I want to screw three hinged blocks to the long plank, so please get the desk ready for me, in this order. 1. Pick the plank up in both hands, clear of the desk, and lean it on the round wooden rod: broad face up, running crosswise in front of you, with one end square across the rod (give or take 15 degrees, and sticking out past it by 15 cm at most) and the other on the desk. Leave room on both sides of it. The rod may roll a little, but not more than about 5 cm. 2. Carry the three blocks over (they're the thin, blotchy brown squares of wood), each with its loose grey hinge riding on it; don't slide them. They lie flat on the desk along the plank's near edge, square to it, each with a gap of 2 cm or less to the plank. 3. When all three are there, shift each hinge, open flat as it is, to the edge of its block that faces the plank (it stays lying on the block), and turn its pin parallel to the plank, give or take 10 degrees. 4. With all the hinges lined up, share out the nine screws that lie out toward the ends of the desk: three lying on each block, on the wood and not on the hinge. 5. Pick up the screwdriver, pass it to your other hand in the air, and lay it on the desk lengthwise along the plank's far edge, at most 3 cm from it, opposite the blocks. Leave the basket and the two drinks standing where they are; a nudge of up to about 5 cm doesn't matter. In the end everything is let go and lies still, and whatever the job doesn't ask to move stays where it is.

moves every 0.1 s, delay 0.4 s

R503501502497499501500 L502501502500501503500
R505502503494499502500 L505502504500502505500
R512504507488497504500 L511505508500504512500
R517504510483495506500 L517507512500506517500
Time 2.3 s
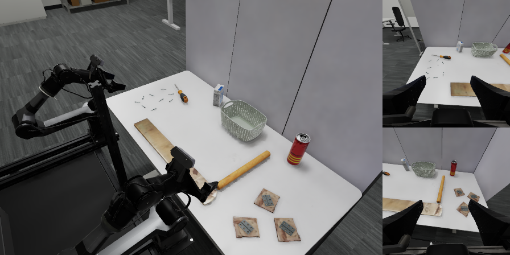C541 R510648366568544559568494427100 L420644489570547554561500421100

R521505513480493506500 L521509515500508520500
R524506514479492506500 L523508517500510521500
R524509515479490506500 L523511516500511520500
R524511516480489506500 L523513516499512520500
R519512520482486505500 L524514511500514519500
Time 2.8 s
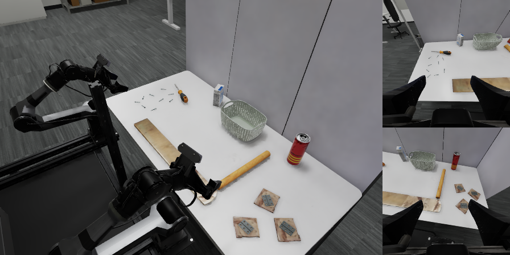C541 R513651368561557554571490430100 L424647491564559550557508418100

R514512524484483504500 L525515507499517517500
R507512527486481504500 L526515501499519514500
R503513528487479503500 L527515497499520513500
R499514529488478503500 L528514491499521511500
R496514529489478502500 L528514488499521511500
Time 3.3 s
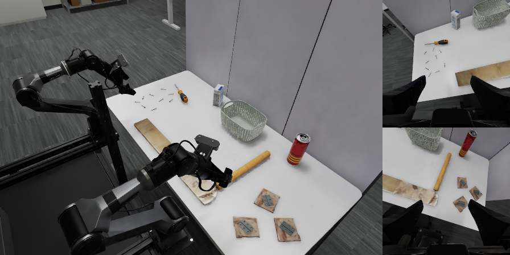C541 R520657374546578543582481447100 L432654497550578538539519410100

R492514530490477502500 L526515486499522510500
R490515530490477501500 L525516484500523510500
R488516529490477501500 L523516481500523510500
R486516529490477501500 L523516478500523509500
R484517528490477501500 L521517477500523509500
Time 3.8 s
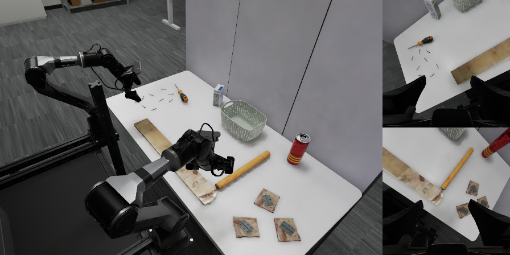C541 R519664384527589538595481476100 L441661494542588523508521403100

R482519527490476501500 L520517477500523509500
R481522525490476501500 L518519476500523509500
R480522524490476500500 L517519475501523509500
R480524522489477500500 L515521473501523510500
R480526520489477500500 L513522473501523509500
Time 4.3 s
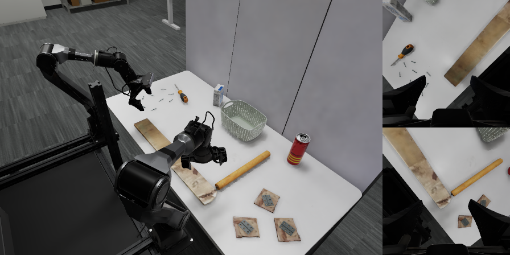C541 R512672395511595529598485511100 L449669486533594509474519405100

R483529517488479500500 L511523475501522510500
R487529514489481500500 L509523479501520509500
R491523511492486500500 L507517484501515507500
R496516508495490500500 L506516487501513506500
R499511506497493500500 L505515490501511506500
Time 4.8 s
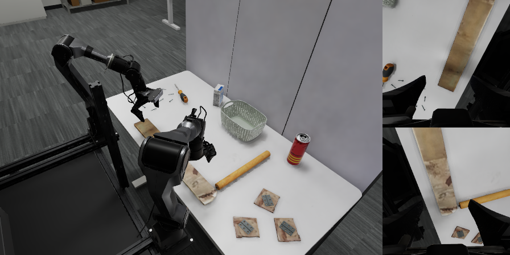C541 R503683402502599514590493543100 L454679475519598501443511419100

R500508505497495500500 L504515492501510505500
R500506505498496500500 L503512493501509504500
R500505505498496500500 L503510494500508503500
R500504504499497499500 L503507496500506503500
R500502503 L504507497500505503500
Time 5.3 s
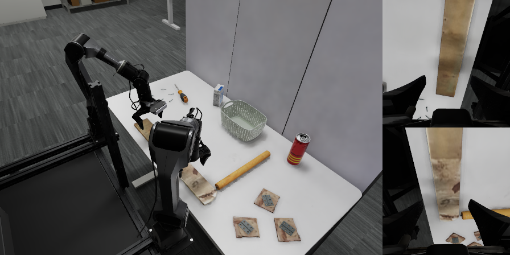C541 R500691404499600503583499556100 L455687469507600499428504431100

R500501503 L503508497501504503500
R500501503 L502509497501504503500
R500501503 L502508497500504502500
R501501503 L503505498500503501500
R501500502 L503502498
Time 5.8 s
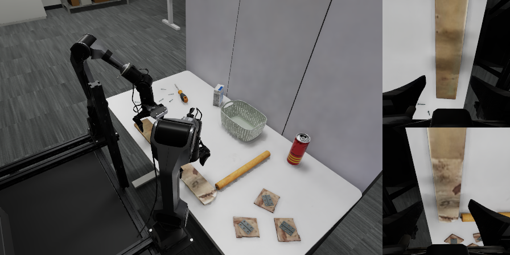C541 R500693405499600501581501558100 L455691468502600499422501437100

R501500502 L502501499
L502501499
L502501499
L502501499
L502500499
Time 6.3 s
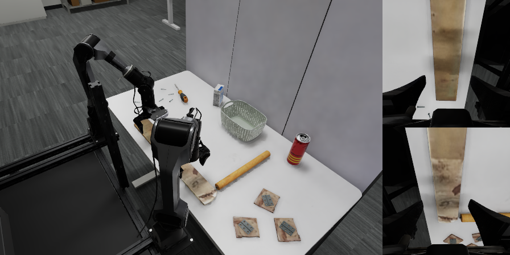C541 R500693405499600501581500559100 L455693467500600499421499439100

hold
hold
hold
hold
R500507500 L500507500
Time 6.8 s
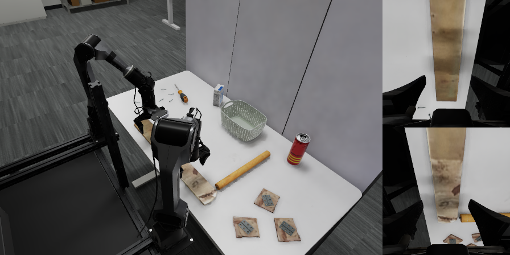C541 R500693405499600501580500559100 L456693467500600499420499440100

R501514501 L501515500
R501527501 L501527500
R502537499499499500500 L498536501
R502534497 L496534501
R501528496 L495527502
R501518495 L495518502
R501514495 L494513502
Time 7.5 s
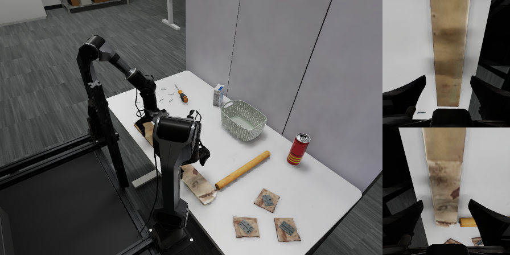C541 R501698407499600502580499560100 L457698467501600498420500440100

R501511494 L494511502
R501511493 L494510503
R501507493 L493507503
R501506493 L494505503
R501506493499501501466 L494505502500499501466
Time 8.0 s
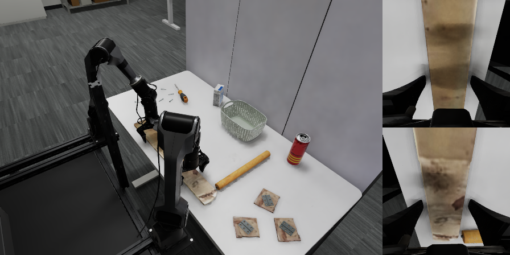C541 R500707407500600502579499561100 L457707466501600498419500441100

R501505493499501501466 L493505502500499501466
R501505495499501500479 L494504502501499501480
R502504495499500500490 L495503502501499500489
R502503495500500500489 L495504503500498500489
R501504495499500500489 L495504503500498500489
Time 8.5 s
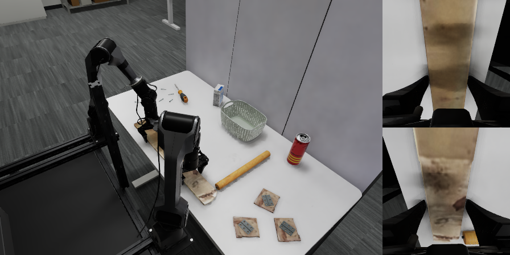C541 R500707407499600501579500561082 L457707466501600498419500441082

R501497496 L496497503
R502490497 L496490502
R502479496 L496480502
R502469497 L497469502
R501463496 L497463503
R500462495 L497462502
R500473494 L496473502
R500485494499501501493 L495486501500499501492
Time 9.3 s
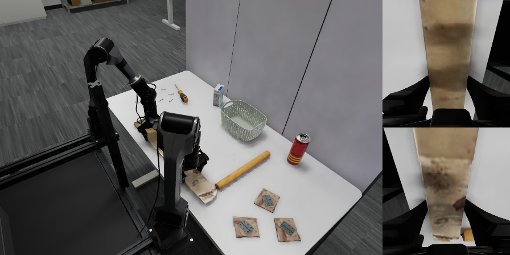C541 R500704407500600502579499561077 L457704467501600499419500441078

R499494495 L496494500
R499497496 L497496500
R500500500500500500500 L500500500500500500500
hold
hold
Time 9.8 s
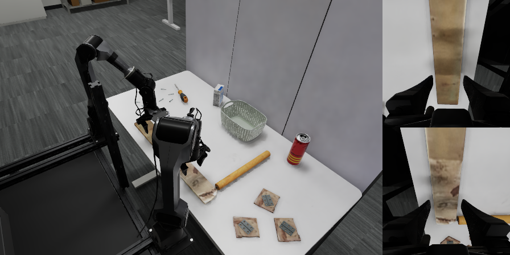C541 R501694407500600502579499561067 L457694467502600499419501441066

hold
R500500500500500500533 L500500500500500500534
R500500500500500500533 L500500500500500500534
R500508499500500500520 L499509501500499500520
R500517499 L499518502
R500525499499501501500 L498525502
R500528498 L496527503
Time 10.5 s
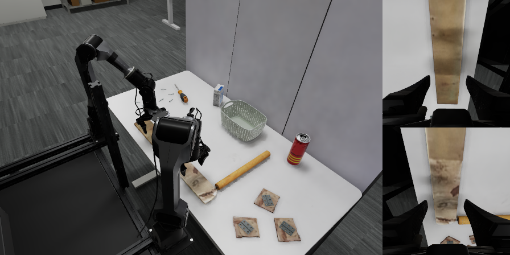C541 R501694407500600502579498561088 L457694467501600499419501441088

R499525497 L496524503500499502500
R500521497 L496521503
R500517497 L495517503
R500515497 L494515503
R500513496 L494513502
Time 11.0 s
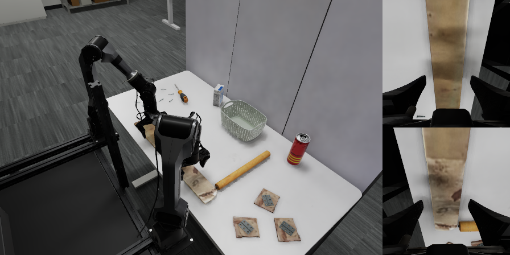C541 R501700408500600502579499561099 L458701467502600499419501441099

R500512495 L494512502
R500512495 L494512502
R500510495 L494510503
R501506496 L494506503
R501503496 L494503502
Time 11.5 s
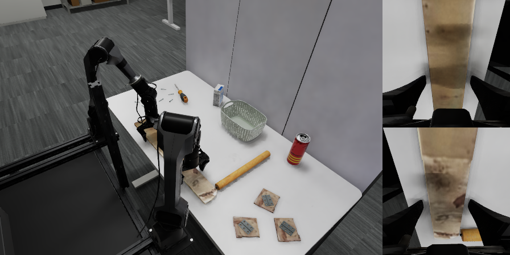C541 R501706408499600502579499561099 L458706467501600498420500440099

R501503496499501500467 L494503503500499501467
R501503496499501500467 L494503503500499501467
R501503496499501500480 L494503502500499501480
R501503495499501500489 L494503502500499501489
R500503496499501500489 L494503502500499501489
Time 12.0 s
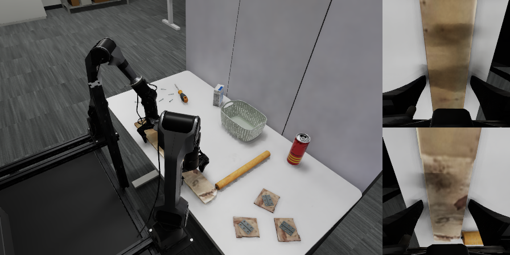C541 R500707407499600502579499561093 L458707467502600498420500441092

R500503496499501500489 L494503502500499501489
R500503496 L495503502
R500503496 L496502502
R500503496 L496502502
R501503496 L496502502
R500503496 L496502502
R500503496 L496502502
R500503496 L496502502
R500503496 L496502502
R501503496 L496502502
R500503496 L496502502
R500503496 L496502502
R500499497 L497499501
R501495499 L499495501
R501492499 L498492501
R501489499 L497490501
R501480499 L498480501
R500473499 L498473501
R500465498 L498466501
R500461497 L497462500
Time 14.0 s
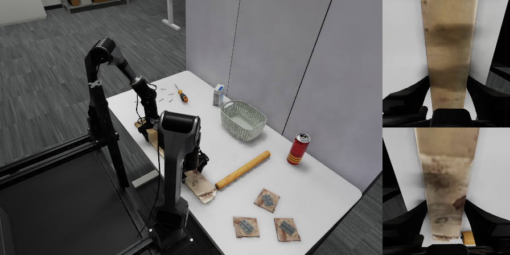C541 R501707408499600502579499562078 L458707467502600498420501440078

R499472497 L497472500
R499484497 L496484500
R498492496 L496492499
R499494496 L497494499
R499494497 L497495499
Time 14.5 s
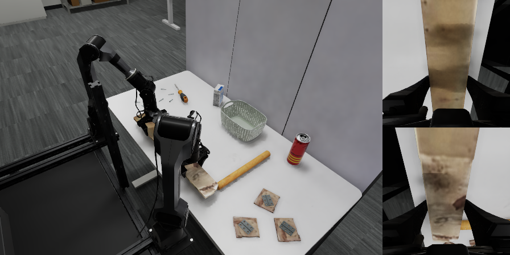C541 R501697408500600503579498562078 L458697468503600499420502440078

R499494497 L497495499
R499496497 L497496500
R499498497 L497498500
R500499498 L498499500
hold
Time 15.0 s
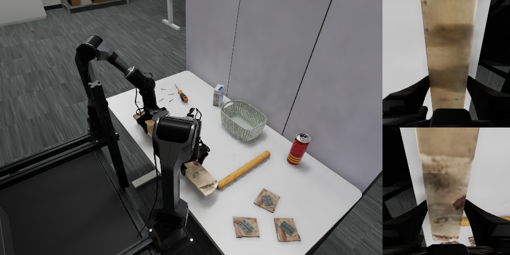C541 R501694408500600503579498562078 L458694468503600499420501440078

hold
hold
hold
R507500502 L506501504
R514499505499501499490 L513501507
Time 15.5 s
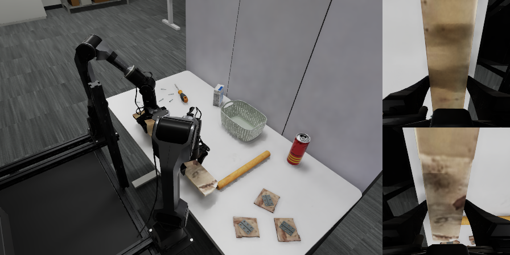C541 R501694408499600502579499562078 L458693467502600498420500440078

R526498511 L526502513499501499490
R534499515498502499490 L535504518
R533500514498502499490 L533505517
R534499514498502498490 L534505518499501499490
R536499514498502498490 L536505518498501498490
R534499514498502498490 L534505517
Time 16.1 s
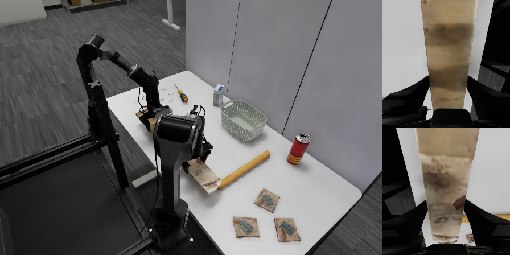C541 R505693410500600502579499561078 L462693470502600498419500441078

R535505514 L535510518
R536510515498502498490 L536515518499501498490
R529510512 L529515515
R519517507 L518520510
R511523503 L510525505
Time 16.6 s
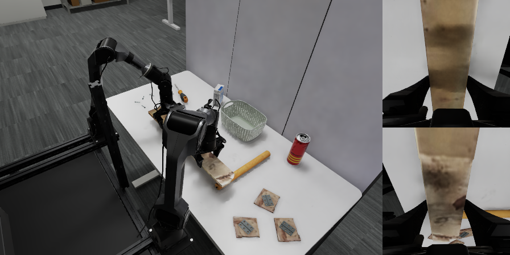C541 R518692416502600499580499560078 L476694476503600496419500442078

R508523502 L507523504
R507520502 L506519504
R505516501 L505516504
R505515501 L504515504
R505510501 L504510504
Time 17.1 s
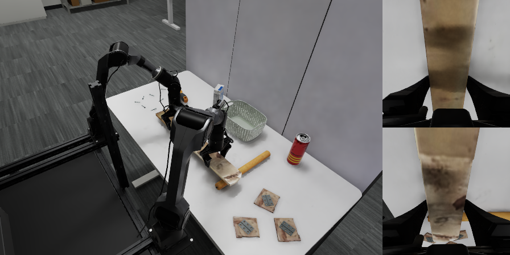C541 R525697419502600496580500560078 L484701480502600494419499442078

R505505501 L503505504
R504503500501501499523 L504503503500500498522
R504503500501501499523 L503503503500500498522
R504503501501500499515 L504503503500501498515
R501503503502497499500 L504503501500502497500
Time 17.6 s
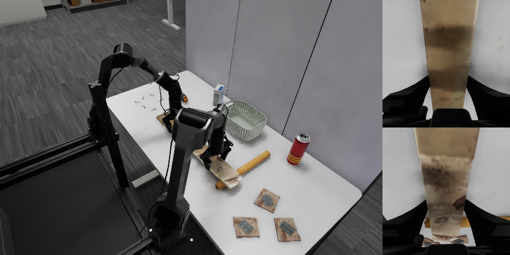C541 R526701420502600496580500560078 L484705480502600495419499442078

R500498504502497500500 L504498500500502497500
R500493504502497499500 L505494499500502497500
R501480504502497499500 L505480499500502497500
R501469504502497499500 L505468500500502497500
R501461504 L506460500501502497500
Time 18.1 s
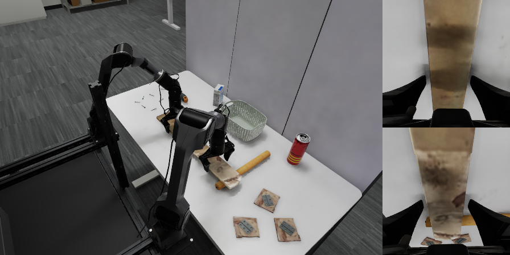C541 R527701418502600495582501557099 L483705481502600495420498440099

R500459504 L507458500501502496500
R499472504 L507471500501502496500
R499485504 L507484500501502497500
R499494505 L508493499501502497500
R500496505 L508496499501502497500
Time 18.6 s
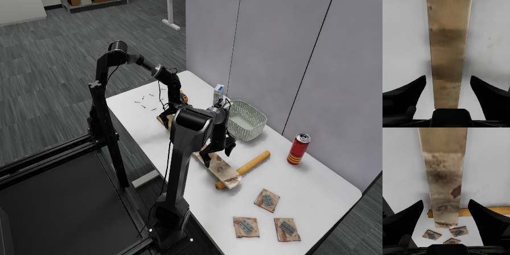C541 R527692418503600496582500557099 L483696481501600494420498440099

R500497506 L508496500501502496500
R499497505 L509496500501502496500
R499498504 L508497500501502496500
R499499503 L506497500500502497500
R499500502 L504498500
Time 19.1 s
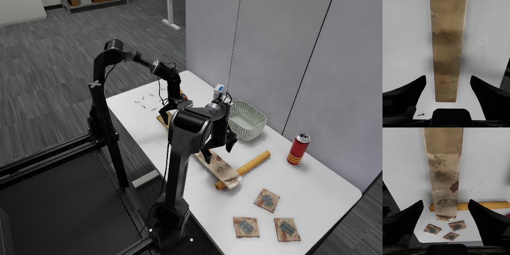C541 R528687418504600496582500558099 L482692481501600494420497440099

R499500502 L503499500
L502499501
hold
hold
hold
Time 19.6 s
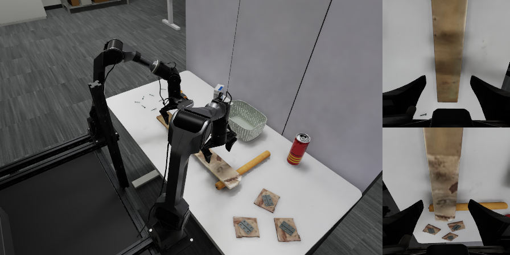C541 R528687419503600497581499559099 L484691481503600495419499441099

hold
R503500498500503500491
R505500496500506500491
R511500490501513500495
R516500486501519500500
R521501481501524501500
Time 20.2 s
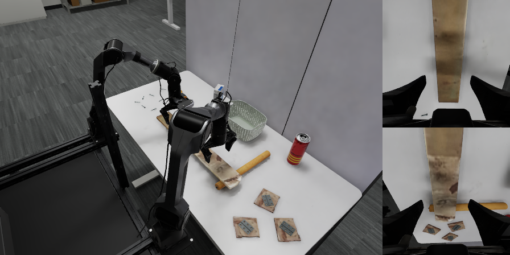C541 R527687419503600497581499559097 L484691481504600495419500442099

R522503479501526501500
R522504479501526501500
R521503479501526500500
R521503480501526500500
R521503480501526500500
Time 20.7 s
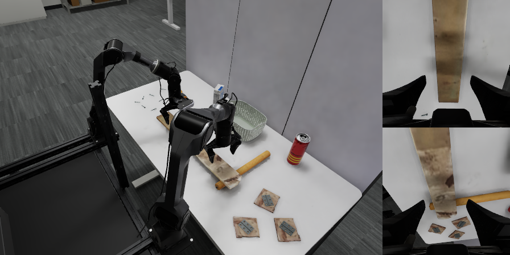C541 R532686415503600498590498543091 L484691481504600495419500442099

R521503479501526500500
R521503479502526501500
R521503479502526501500 L496501503500497500500
R521503479501526501500 L492501506500494501500
R521502479501526501500 L482502515500487501500
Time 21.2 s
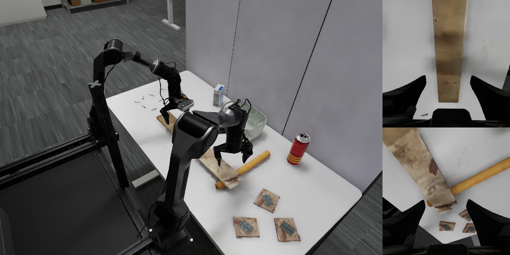C541 R540686408503600498599498510091 L484691481504600495419500442099

R521502480501526501500 L472504521500481503500
R522502480501526501500 L465505526500477503500
R522502481501526501500 L463504527501476503500
R524504478500526501500 L463504528501476503500
R525506476500526502500 L463504529501476503500
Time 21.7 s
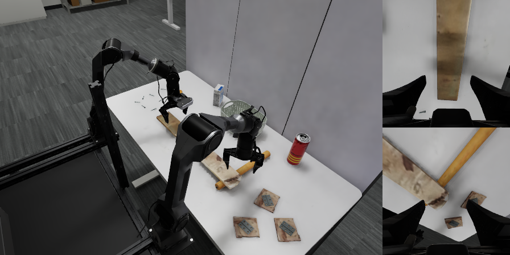C541 R548686401502600500597498476091 L482690484505600495423500436099

R528512473500519502500 L466504527501478503500
R527515474499512501500 L470504523501481503500
R525516476499507501500 L474504519501484503500
R519513483499503501500 L481504513501489502500
R517511486 L484504510501492502500
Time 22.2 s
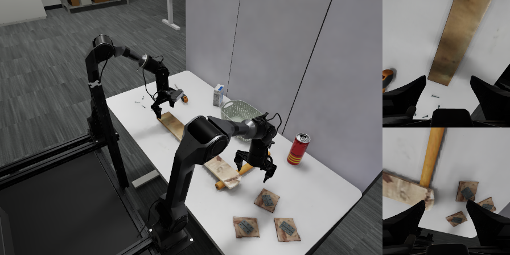C541 R558686393503600502584499445091 L468690495504600496449499414099

R515510487 L485504508501493502500
R514510488 L486504508501494502500
R512510489 L487504506501495502500
R511509491 L489504505501496502500
R510508492 L489503505501496502500
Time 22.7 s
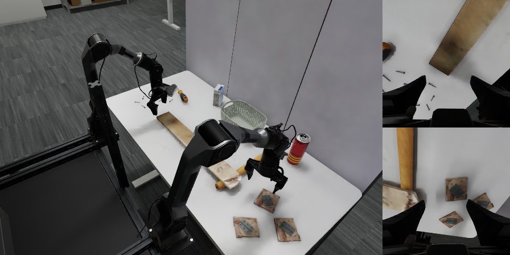C541 R566690386501600501579499438091 L461690502503600497466499406099

R509508492 L489503505501496502500
R509508492 L489504504501496502500
R508507492 L490504503500497502500
R506506494 L492504502500498502500
R504505496 L493503501
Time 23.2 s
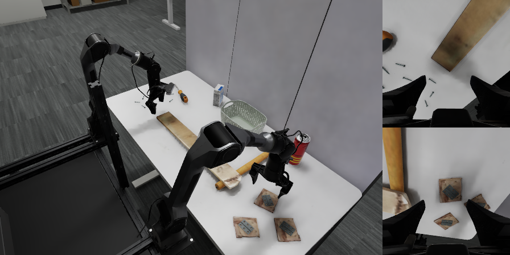C541 R570692383501600500579500439091 L458690504503600498473499404099

R503505497 L494504500
R503505497 L494504500
R502504498 L494504499
R501502499 L494504499
L496503499
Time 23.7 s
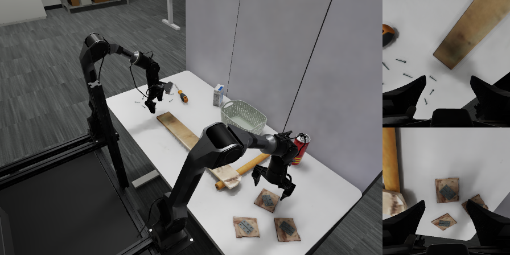C541 R571693381501600500579500439091 L457690506503600499476500403099

L498502500
hold
hold
hold
R501508499
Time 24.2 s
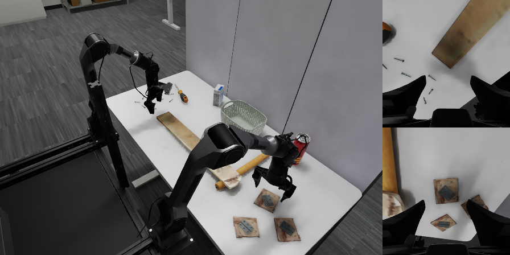C541 R572694381501600500579500438091 L456691505502600499476499403099

R502516499
R502527499
R500535499
R498533498
R496527498
R496520498
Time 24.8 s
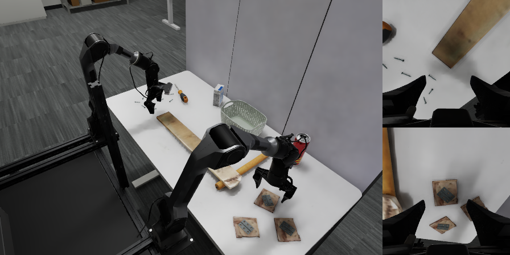C541 R573696381502600501578499438091 L455691505502600499476499403099

R496516498
R496509498
R495504498
R496504498499500501473
R495504498499500501473
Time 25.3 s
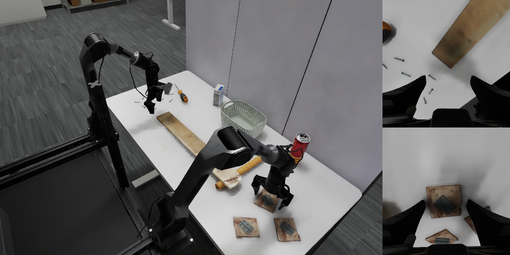C541 R573707381502600501578499438091 L455691505502600499476499403099

R495504498499500501486
R495504498499500501493
R495495499499500501493
R494487499499500501493
R493470500
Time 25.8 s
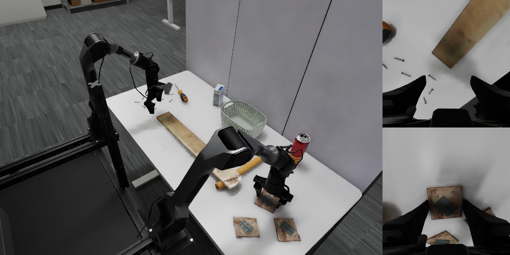C541 R574707381502600501578499438072 L455691505502600499476499403099

R493454501
R494461501
R496476502
R496489502
R496494501
R497494502
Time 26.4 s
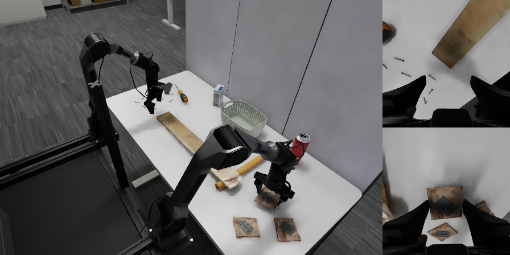C541 R573700381502600501578499438072 L455691505502600499476499403099

R497494502
R498494501
R499496500
R500498500
hold
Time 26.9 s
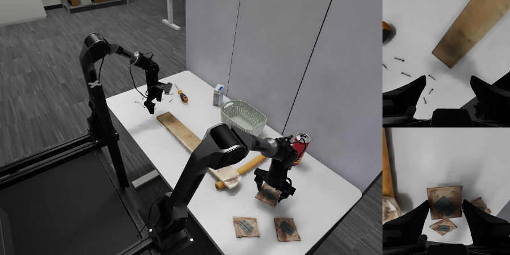C541 R572697381501600501578500438072 L455691505502600499476499403099

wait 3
R493500505
R486500510
R475501518500502501490
R467503522
R467504522501503501490
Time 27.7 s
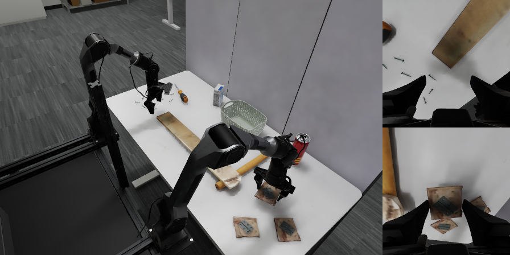C541 R572696382501600501578499438072 L455691505502600499476499403099

R468504522501503500490
R468504524501504499490
R469503524501504499490
R468503524501503499490
R467503524501503500490
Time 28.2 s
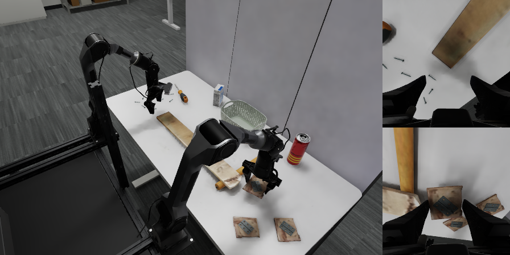C541 R562695388499600500578500437072 L455691505502600499476499403099

R468504522501503500490
R468504523501504500490
R467503524501504500490
R468503523501504499490
R467503523501503500490
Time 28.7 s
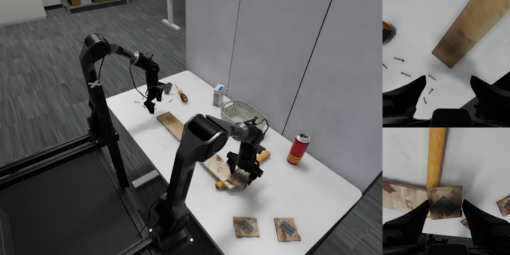C541 R547695399500600500575500434072 L455691505502600499476499403099

R466503524501503500490
R468503522501503500490
R467503523501504500490
R467504524501504500490
R468504523500504500490
